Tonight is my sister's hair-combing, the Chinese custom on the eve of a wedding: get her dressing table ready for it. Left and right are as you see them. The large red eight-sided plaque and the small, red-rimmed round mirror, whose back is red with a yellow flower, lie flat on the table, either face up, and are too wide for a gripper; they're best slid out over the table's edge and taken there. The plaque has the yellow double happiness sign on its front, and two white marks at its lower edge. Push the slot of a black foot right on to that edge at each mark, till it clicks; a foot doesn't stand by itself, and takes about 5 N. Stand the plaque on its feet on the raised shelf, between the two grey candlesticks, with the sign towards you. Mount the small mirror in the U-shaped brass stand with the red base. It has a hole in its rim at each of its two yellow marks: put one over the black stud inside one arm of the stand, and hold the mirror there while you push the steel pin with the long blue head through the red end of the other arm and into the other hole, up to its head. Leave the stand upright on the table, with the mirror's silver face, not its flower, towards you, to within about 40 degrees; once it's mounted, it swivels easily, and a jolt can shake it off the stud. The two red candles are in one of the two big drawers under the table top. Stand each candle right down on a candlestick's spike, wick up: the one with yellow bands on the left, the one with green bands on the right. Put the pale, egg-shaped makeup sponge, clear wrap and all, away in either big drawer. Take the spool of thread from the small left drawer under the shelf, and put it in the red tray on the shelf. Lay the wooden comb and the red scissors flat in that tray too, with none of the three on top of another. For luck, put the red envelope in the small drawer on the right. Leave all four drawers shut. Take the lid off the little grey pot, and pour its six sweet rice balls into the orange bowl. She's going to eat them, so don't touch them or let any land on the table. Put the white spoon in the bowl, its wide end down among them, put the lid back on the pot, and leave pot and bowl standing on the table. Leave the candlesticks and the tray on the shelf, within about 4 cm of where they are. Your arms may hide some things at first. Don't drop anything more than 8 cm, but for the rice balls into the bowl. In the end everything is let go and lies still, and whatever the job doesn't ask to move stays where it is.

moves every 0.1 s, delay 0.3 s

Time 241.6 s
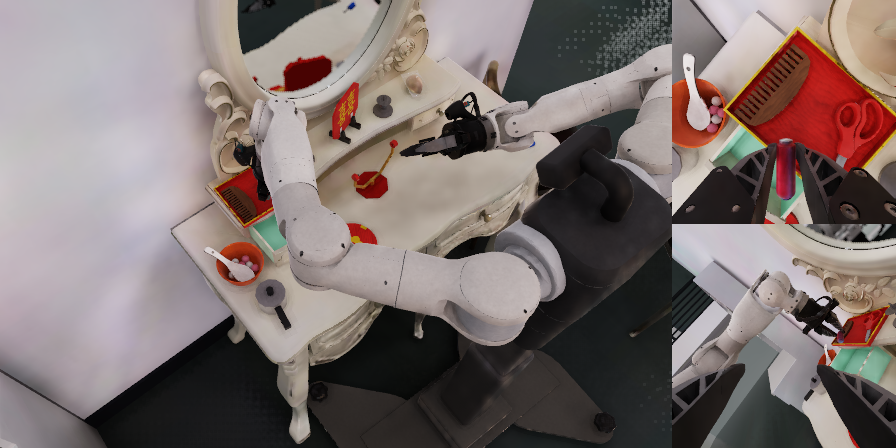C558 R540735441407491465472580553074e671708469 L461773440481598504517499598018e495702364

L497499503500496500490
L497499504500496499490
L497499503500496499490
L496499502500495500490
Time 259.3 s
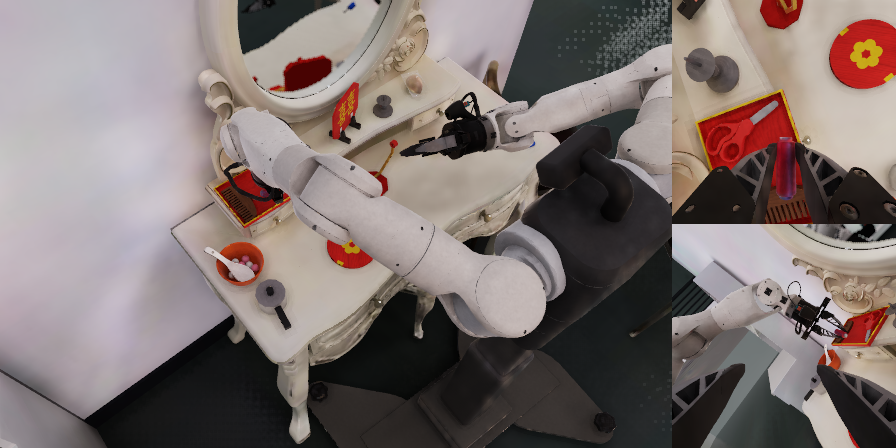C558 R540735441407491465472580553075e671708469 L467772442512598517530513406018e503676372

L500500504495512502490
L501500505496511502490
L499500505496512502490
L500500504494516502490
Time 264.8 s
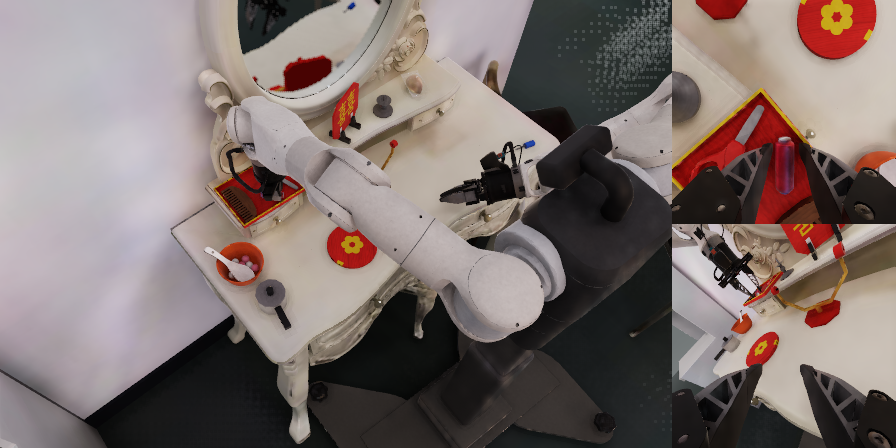C558 R568784442407536501524562575041e686710460 L466780444509600500497500400028e507690385

R546512487503510491500e511489489
R535506490502507493500e507491493
R521503491500504496500e504494496
R509502495e501498499
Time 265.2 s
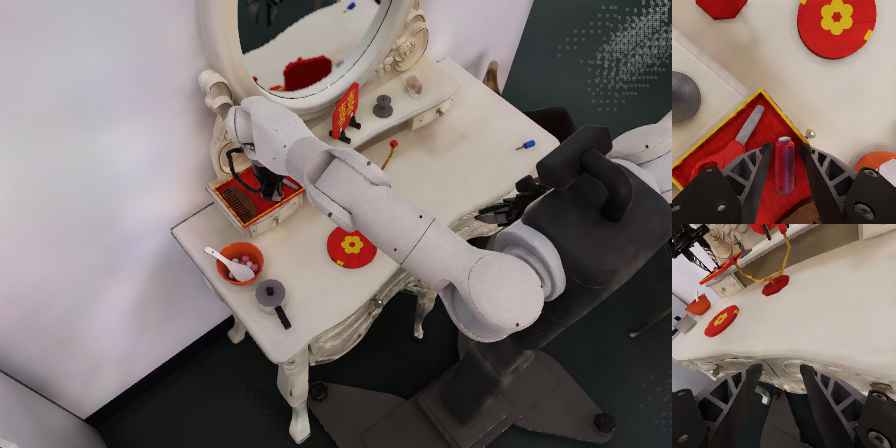C558 R591796439416551521547548574041e692706454 L466780444509600500497500400028e507690385

R502501497
R501501498
hold
hold
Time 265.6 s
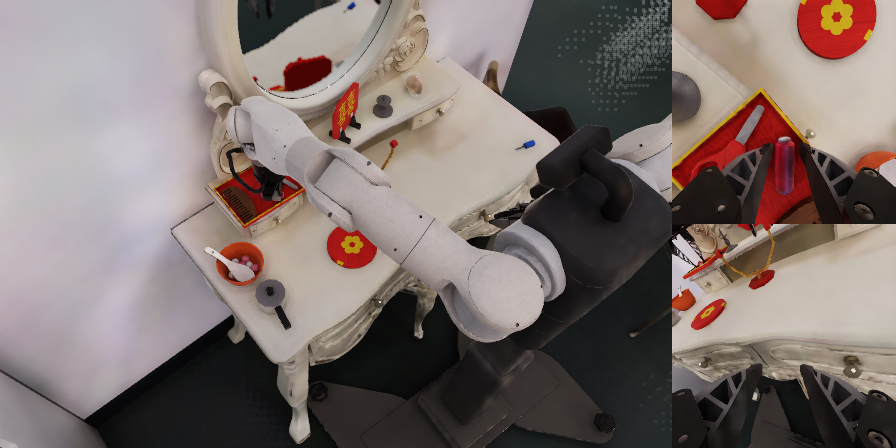C558 R598797437420554526553544572041e694704452 L466780444509600500497500400028e507690385

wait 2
R504509503502499498500e498503502
R513530513510496491500e494512506
R522549527519493484500e489521509
R524554538524493483500e486525511
R520545540523494485500e486524509
R512528529516496490500e490516506
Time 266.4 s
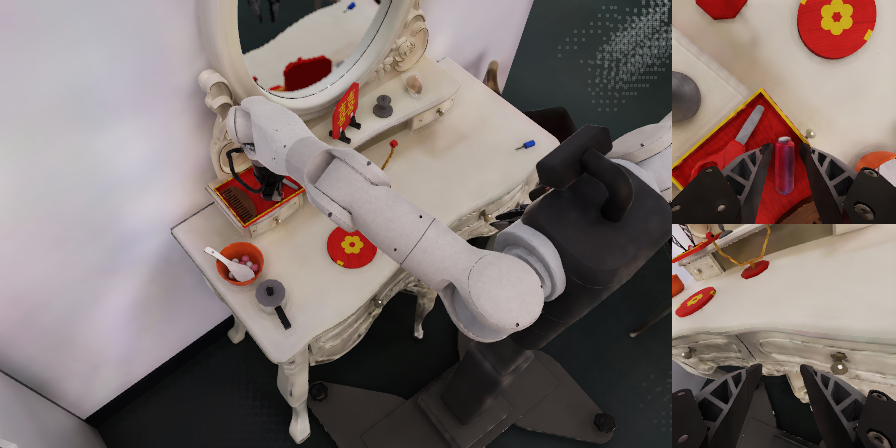C558 R602805440424558528554532578041e693707453 L466780444509600500497500400028e507690385

R504510514507498497500e495506502
R500502504
hold
hold
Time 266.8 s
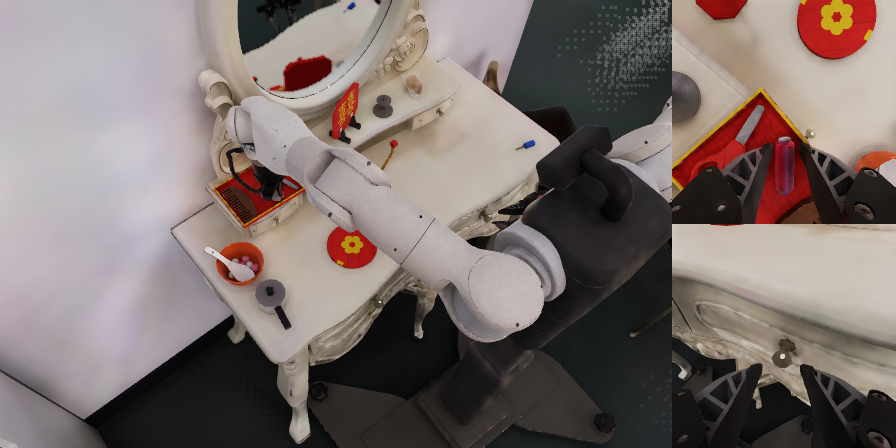C558 R608819453432562539551502586041e688715456 L466780444509600500497500400028e507690385

hold
R497503502
R494505503
R493505505
R494504505
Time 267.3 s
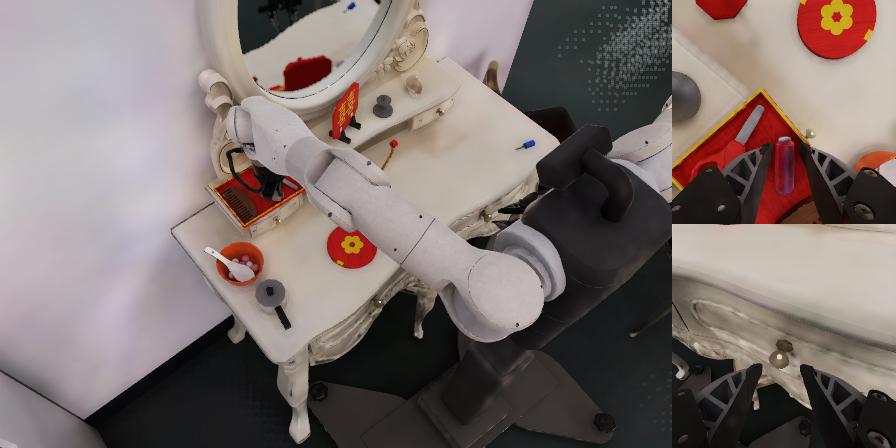C558 R608820454432562539550500586041e687715456 L466780444509600500497500400028e507690385

R494504505
R495504504
R495503504
R496503504
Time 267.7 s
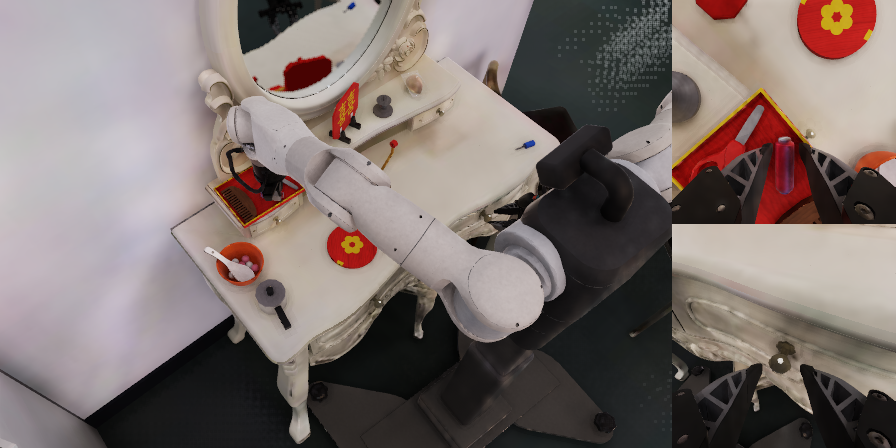C558 R606822455432562539550501586041e686717457 L466780444509600500497500400028e507690385

R496502504
R496502504
R496502503
R496503503
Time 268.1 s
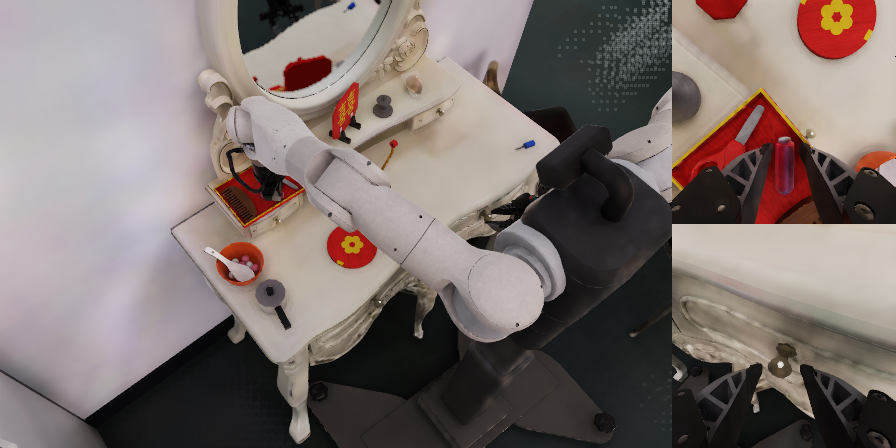C558 R605823455432562539550501586041e685719458 L466780444509600500497500400028e507690385

R496503504
R495502504
R495502504
R496503503
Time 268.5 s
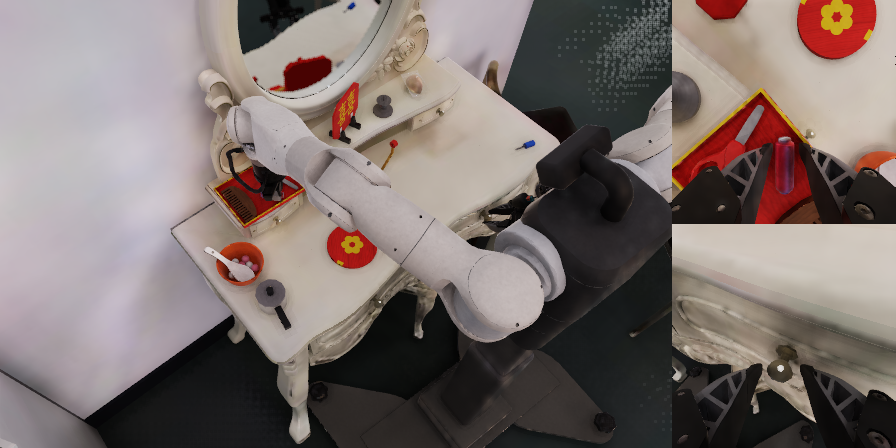C558 R603825456432562539550501586041e684720458 L466780444509600500497500400028e507690385

R496503504
R496502504
R497501503501500500460
R499500502501500500460
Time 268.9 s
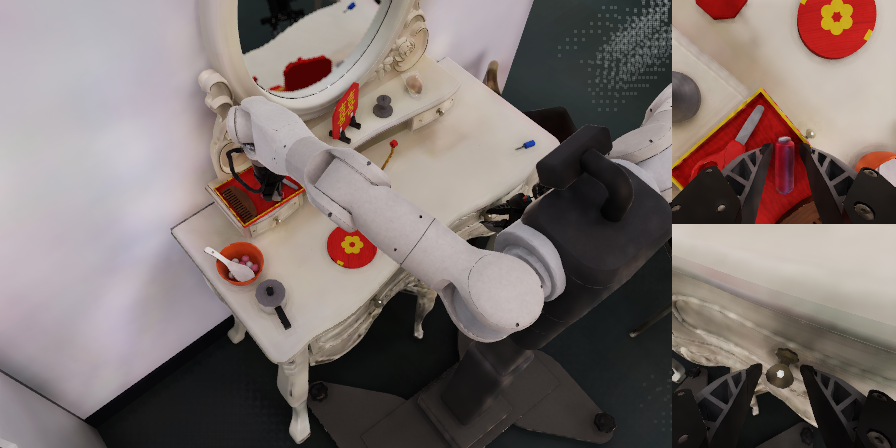C558 R602826457432562539550501586041e682721459 L466780444509600500497500400028e507690385

R499500501500500500473
R500500501500500500479
R500500501500500500479
R500500501500500500479
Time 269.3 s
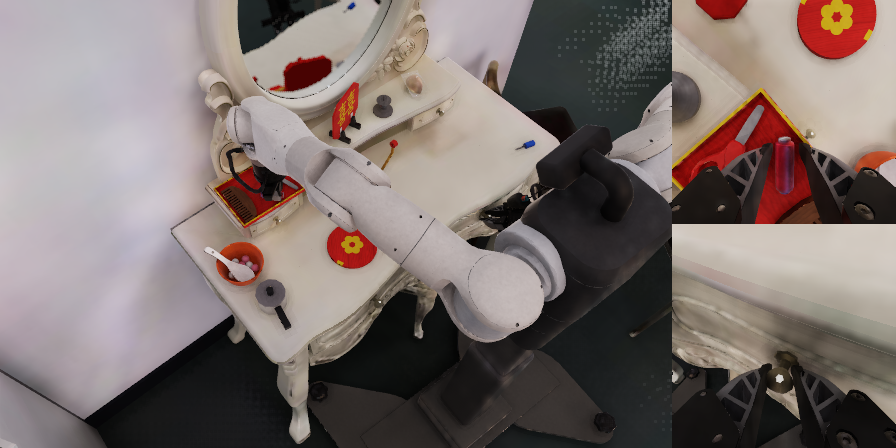C558 R601826458432561540550500586022e682722459 L466780444509600500497500400028e507690385

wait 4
R503500496
R507500491
R510500487
R511500486
R511500486
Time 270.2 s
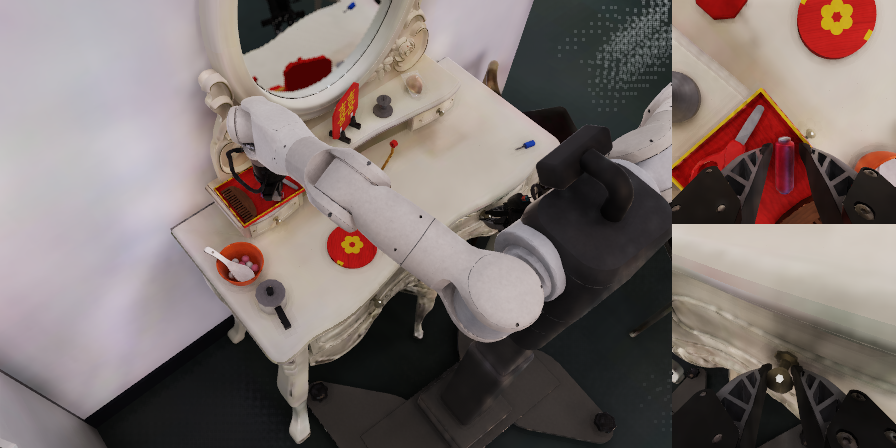C558 R602826457432561540550500587022e682722459 L466780444509600500497500400028e507689385

R512500486
R512500486
R509500489
R509500489
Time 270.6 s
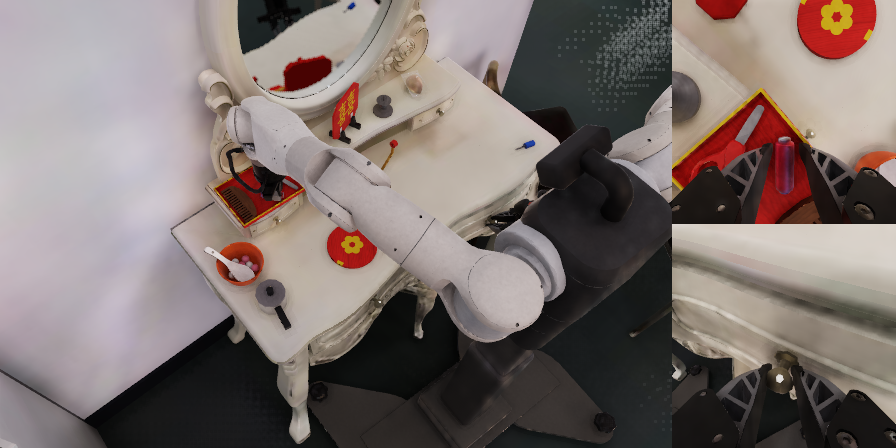C558 R605826453431561540550500587022e683722458 L466780444509600500497500400028e507689385

R510500488
R511500486
R511500486
R511500486
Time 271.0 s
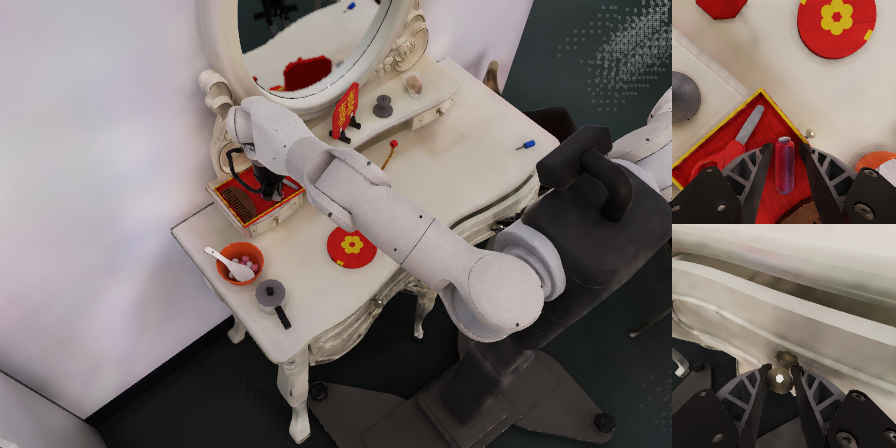C558 R608826449431561540550500587022e684723457 L466780444509600500497500400028e507689385

R511500486
R512500486
R509500489
R508500490
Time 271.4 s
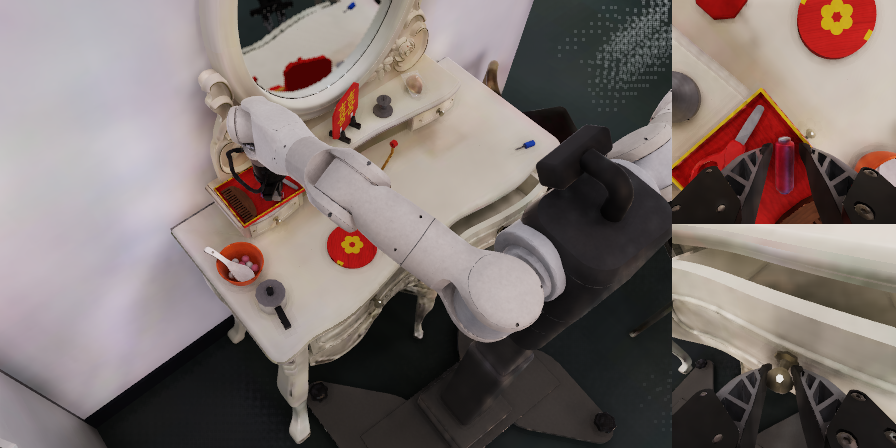C558 R612826444431561540550500587022e684723456 L466780444509600500497500400028e507689385

R509500489
R511500486
R512500486
R512500486
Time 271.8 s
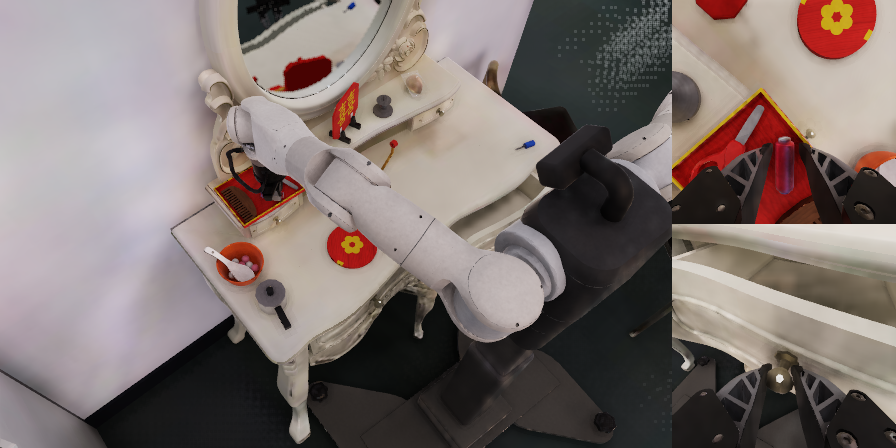C558 R615826441431561540550500587022e685724455 L466780444509600500497500400028e507689385

R511500486
R511500486
R509500490
R509500489
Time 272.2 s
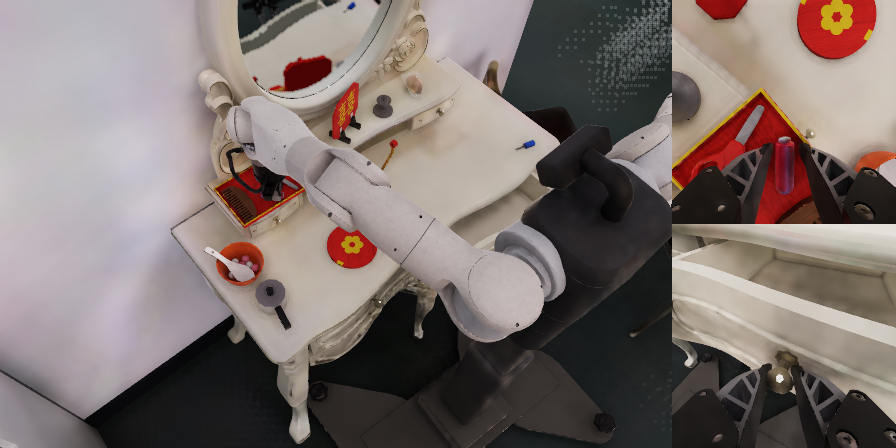C558 R619826436431561540550500587022e685725455 L466780444509600500497500400028e507689385

R510500488
R512500486
R512500486
R512500486
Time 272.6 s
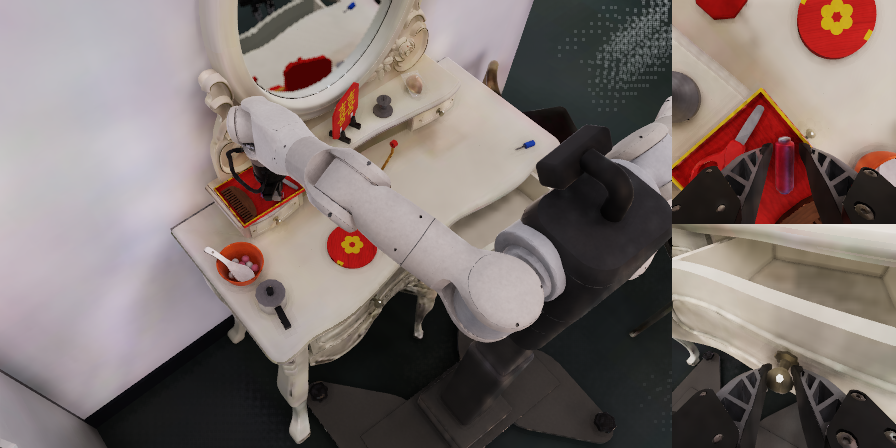C558 R622826432431561540550500587022e686726453 L466780444509600500497500400028e507689385

R512500486
R511500487
R509500489
R508500490
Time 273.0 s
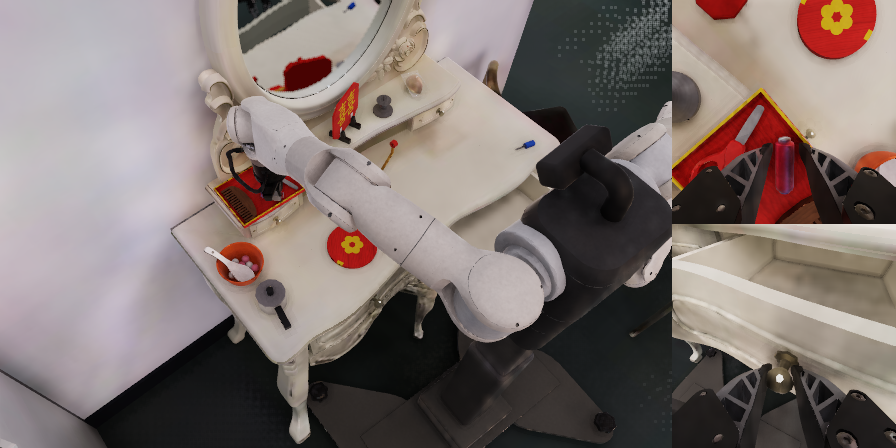C558 R626826428431561540550500587022e686728452 L466780444509600500497500400028e507689385

R509500490
R509500490
R508500490
R507500491
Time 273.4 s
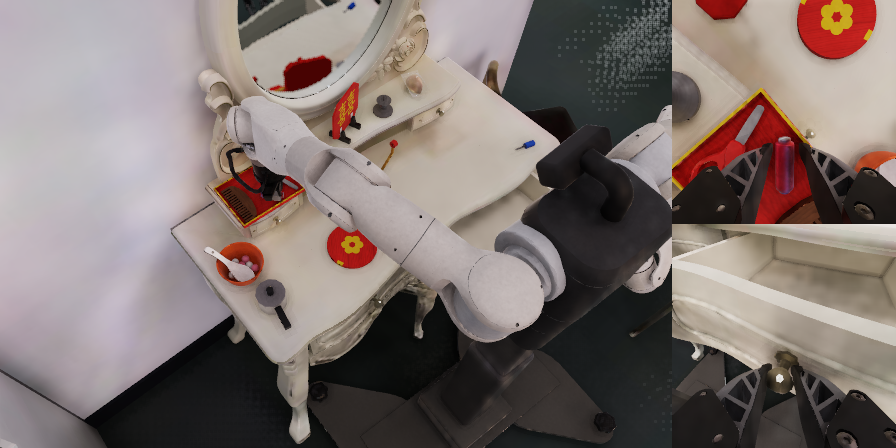C558 R629826424431561540550500587022e686729451 L466780444509600500497500400028e507689385

R507500492
R507500492e506499494
R506500493e507499493
R506500493
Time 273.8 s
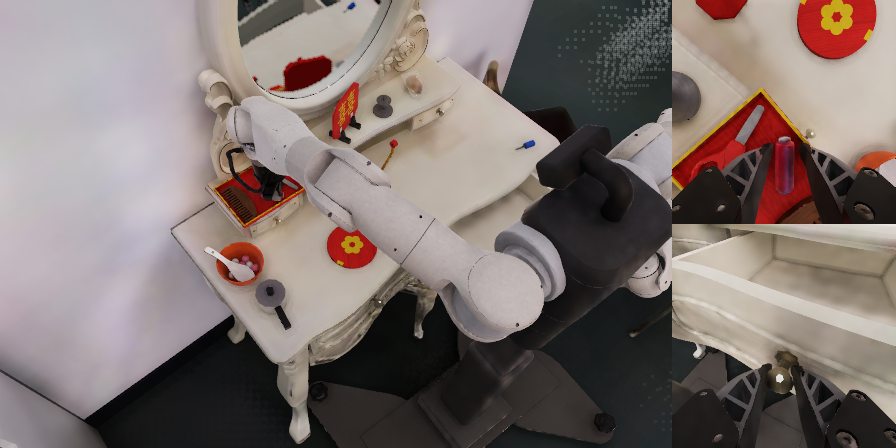C558 R631826422431561540550500587022e687730450 L466780444509600500497500400028e507689385

R505500494
R505500494
R505500494
R505500494
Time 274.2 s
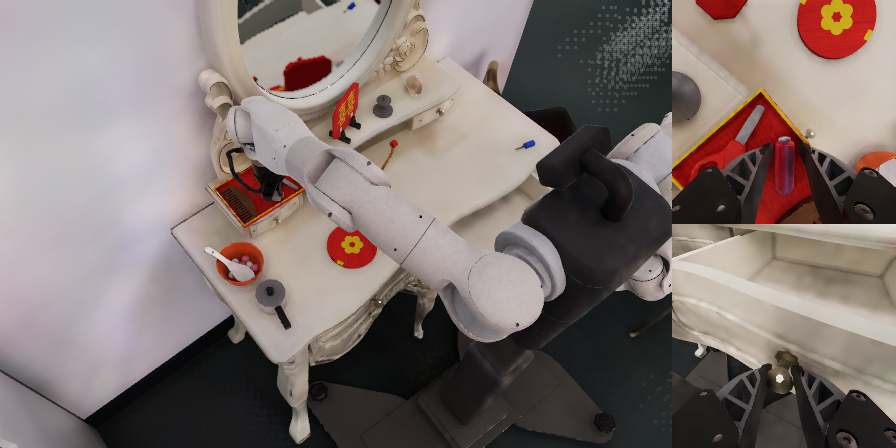C558 R633826420431561540550500587022e688730448 L466780444509600500497500400028e507689385

R505500494
R505500494e506499494
R506500493e507498493
R506500493
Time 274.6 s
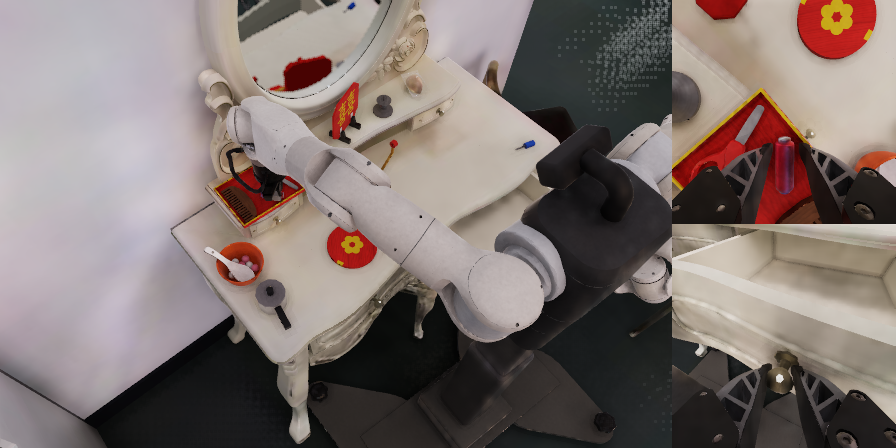C558 R634826418431561540550500587022e688731447 L466780444509600500497500400028e507689385

R505500494
R503500497
R502500498
R502500498
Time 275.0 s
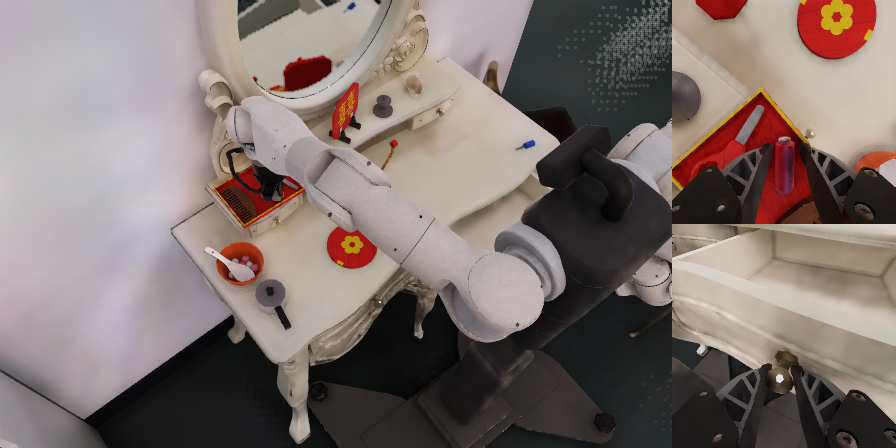C558 R635826417431561540550500587022e690731446 L466780444509600500497500400028e507689385

R502500498
R502500498
R501500498
R501500499
R501500499
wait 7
R501500499500500499519
R501500499500500499519
R500500500500500500516
R499500502
R499500502
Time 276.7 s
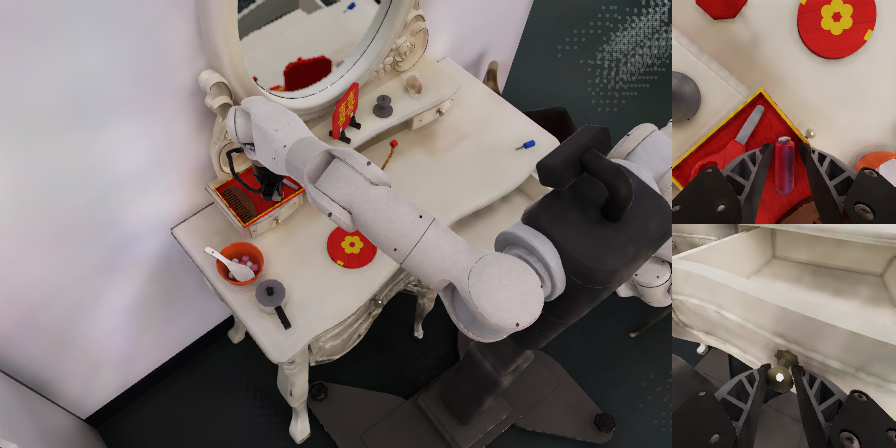C558 R636826416432562540550500586031e690731446 L466780444509600500497500400028e507689385

R498500502
R498500502
R498500502
R498500502
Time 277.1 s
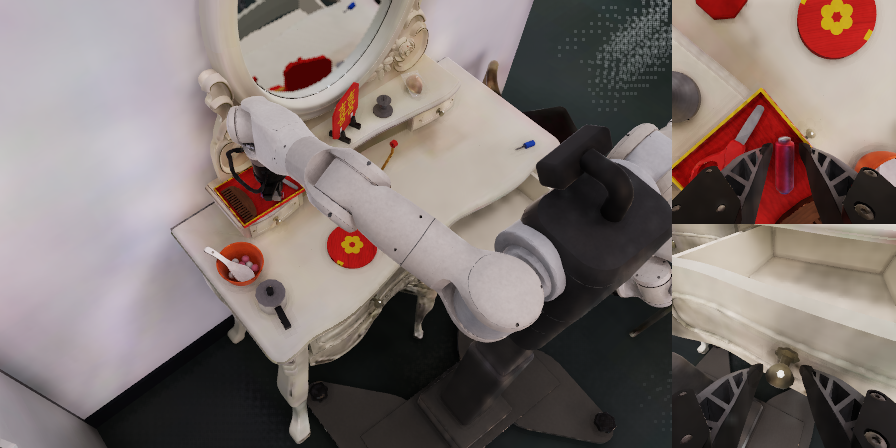C558 R636826416432562539551500586039e690730446 L466780444509600500497500400028e507689385

R503484498
R509468495
R512460493
R509459494
R504475496
R502492498
hold
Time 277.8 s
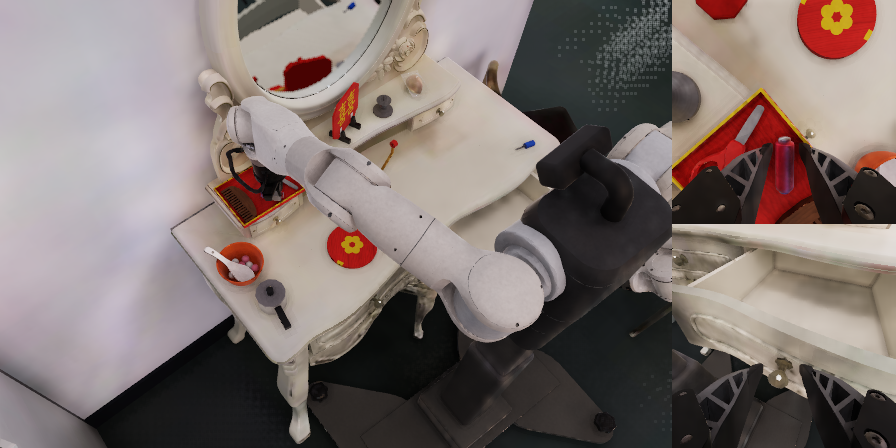C558 R639814414432561540550500587039e693723447 L466780444509600500497500400028e507689385

hold
hold
R499498500500500500540
R499497500500500500540
R500498500500500500530
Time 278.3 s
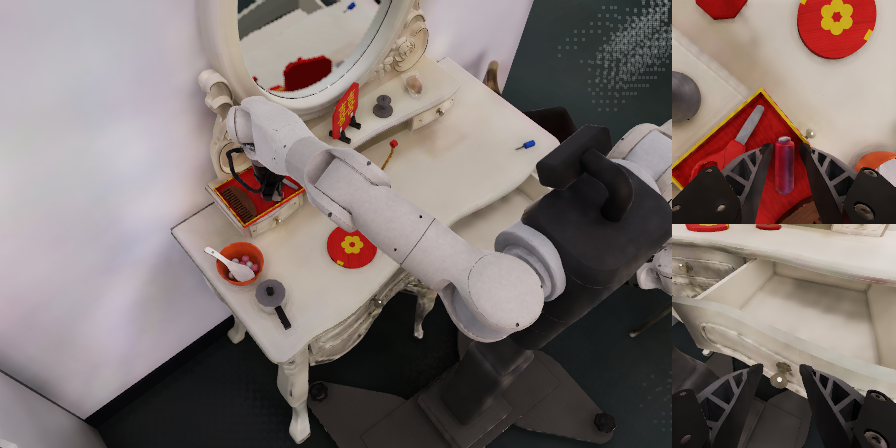C558 R640810413432562540550500586039e694719447 L466780444509600500497500400028e507689385

R500499500500500500511
hold
hold
hold
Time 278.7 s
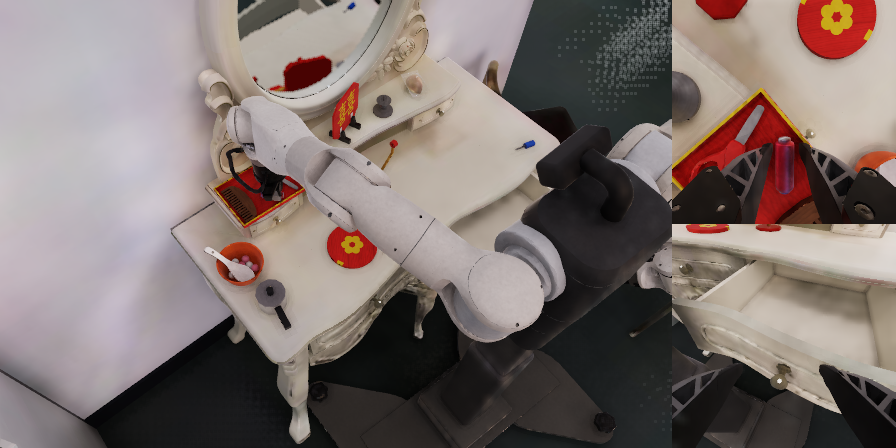C558 R640809413432562540550500586080e695719447 L466780444509600500497500400028e507689385

R499496506501499500500e501493502
R496486521504498498500e502475506
R490473539508497497500e504455508
R484462548510497497500e504441505
R483458546510498497500e503438498
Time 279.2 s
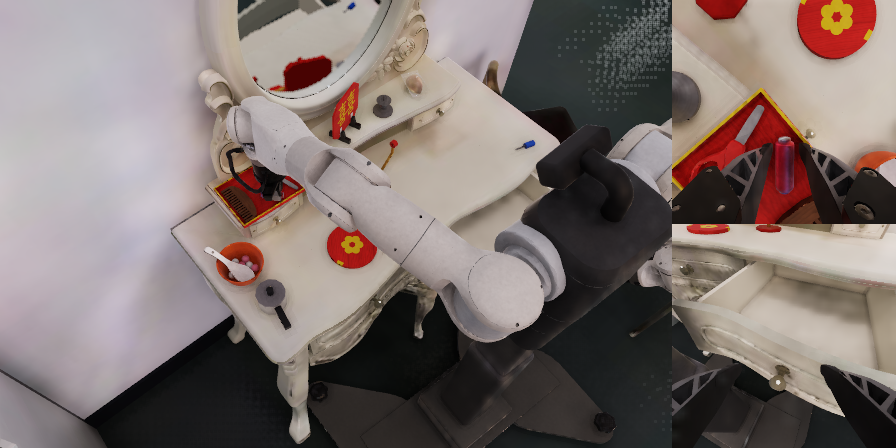C558 R640809414432562539550500587082e695718448 L466780444509600500497500400028e507689385

R482462538509499497500e503446491
R487473525507500499500e503466490
R493488511e501486496
R498498503
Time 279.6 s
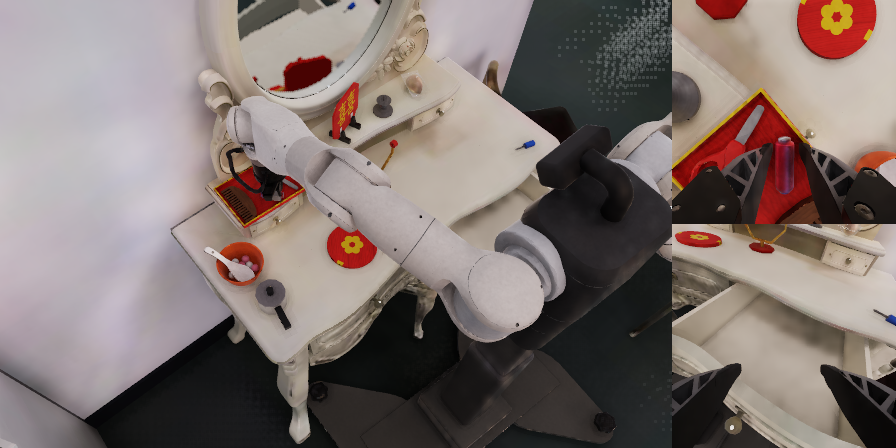C558 R635794432434561544545485588082e696695449 L466780444509600500497500400028e507689385

hold
hold
hold
R499500502e500500500
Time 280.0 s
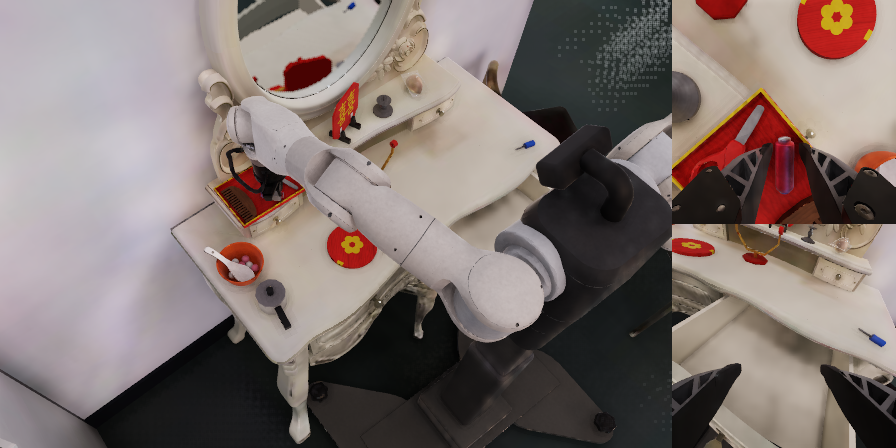C558 R633789436434559547545481587082e697688447 L466780444509600500497500400028e507689385

R498502509501502500500e500502500
R496505518503504499500e501505500
R492507528505505500500e501509501
R490507537506506501500e500512502
R488507545507508500500e500514503
R485505551508509501500e499516504
